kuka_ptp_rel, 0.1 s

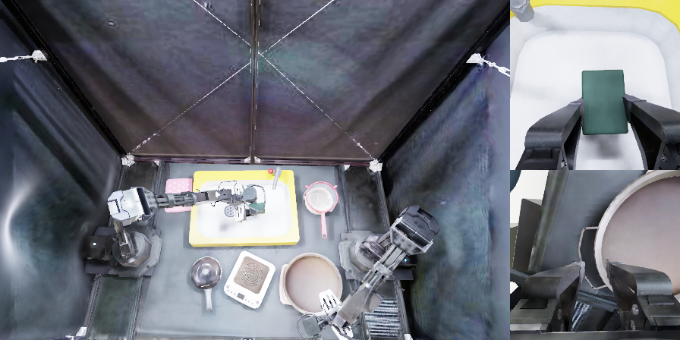R joints 49 -9 32 -1 66 27, -218 -282 110, 1 0 -100, 92 39 1, 23. L joints 27 16 24 -72 16 85, 174 -19 75, 6 -73 -68, -100 -9 2, 34. Camera -226 2 1241, 45 -1 -90, 2 -100 2

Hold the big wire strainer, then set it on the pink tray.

R: PTP_REL {A1 -0.03, A2 -0.22, A3 0.10, A4 0.05, A5 0.27, A6 -0.16}
R: GRIP(22.8)
L: PTP_REL {A1 -0.03, A2 -0.01, A3 -0.02, A4 0.08, A5 -0.01, A6 -0.12}
L: GRIP(0.0)
